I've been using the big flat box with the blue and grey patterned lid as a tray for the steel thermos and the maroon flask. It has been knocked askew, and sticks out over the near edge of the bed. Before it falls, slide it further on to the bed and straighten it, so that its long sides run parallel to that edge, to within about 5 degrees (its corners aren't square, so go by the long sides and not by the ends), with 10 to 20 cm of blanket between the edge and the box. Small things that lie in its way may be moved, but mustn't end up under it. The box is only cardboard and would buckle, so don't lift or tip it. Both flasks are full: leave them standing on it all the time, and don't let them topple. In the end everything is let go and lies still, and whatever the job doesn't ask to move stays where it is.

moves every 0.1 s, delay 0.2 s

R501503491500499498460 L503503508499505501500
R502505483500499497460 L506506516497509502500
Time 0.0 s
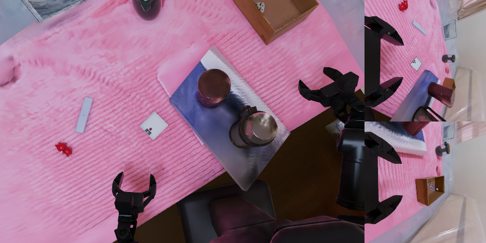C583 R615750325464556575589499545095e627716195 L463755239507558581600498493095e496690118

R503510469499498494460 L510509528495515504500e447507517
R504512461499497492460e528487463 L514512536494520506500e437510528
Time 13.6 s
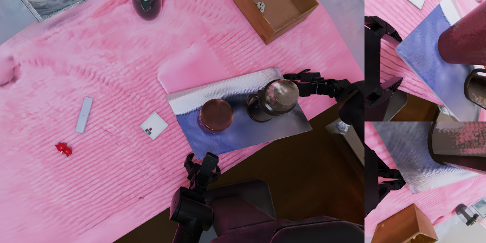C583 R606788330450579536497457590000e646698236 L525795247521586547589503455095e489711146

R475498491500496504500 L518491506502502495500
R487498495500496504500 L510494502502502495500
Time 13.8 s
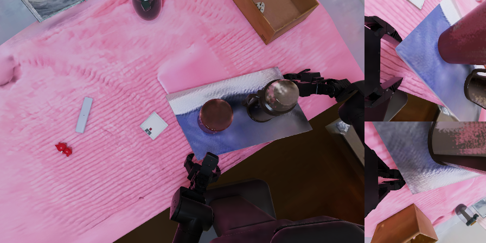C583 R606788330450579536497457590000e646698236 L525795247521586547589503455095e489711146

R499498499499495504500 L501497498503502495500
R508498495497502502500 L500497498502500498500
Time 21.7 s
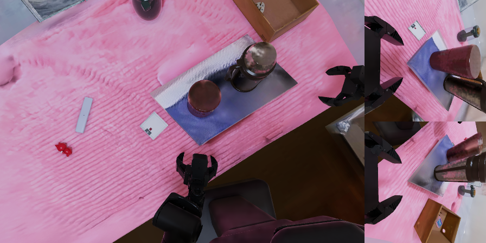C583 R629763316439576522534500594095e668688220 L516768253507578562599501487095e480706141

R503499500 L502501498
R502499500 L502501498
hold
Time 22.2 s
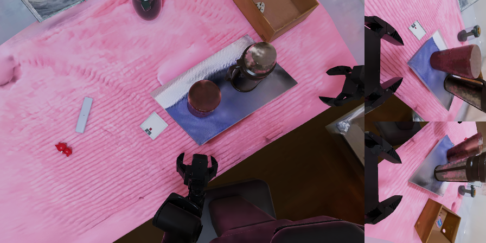C583 R630763316439576522534500594095e668688220 L516768253508578562599500487095e480706141

hold
hold
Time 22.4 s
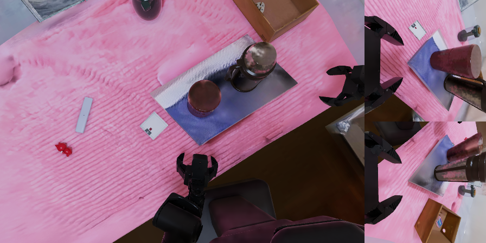C583 R630763316439576522534500594095e668688220 L516769253508578562599500487095e481706141

hold
hold
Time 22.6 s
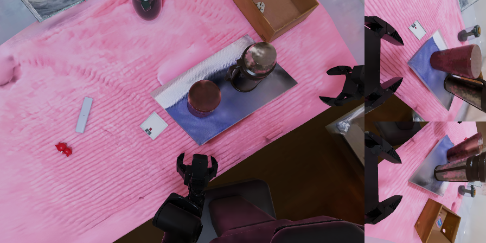C583 R630763316439576522534500594095e668688220 L516769253508578562599500487095e481706141

hold
hold
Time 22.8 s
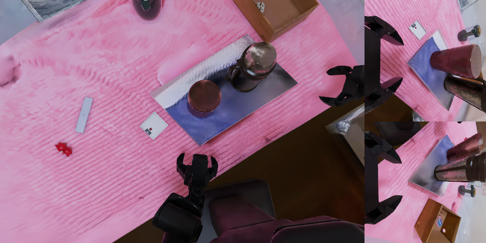C583 R630763316439576522534500594095e668688220 L516769253508578562599500487095e481706141

hold
hold
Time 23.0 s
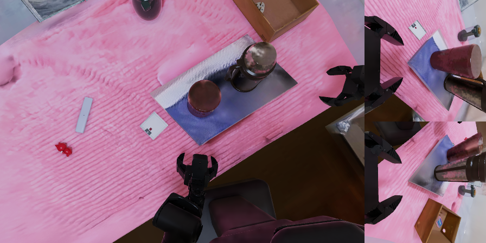C583 R630763316439576522534500594095e668688220 L516769253508578562599500487095e481706141

hold
hold
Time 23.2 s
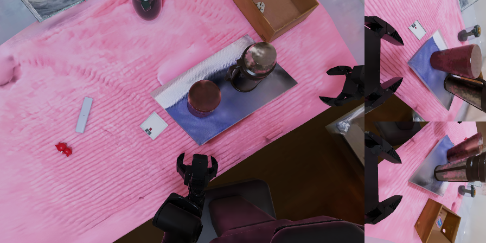C583 R630763316439576522534500594095e668688220 L516769253508578562599500487095e481706141

done
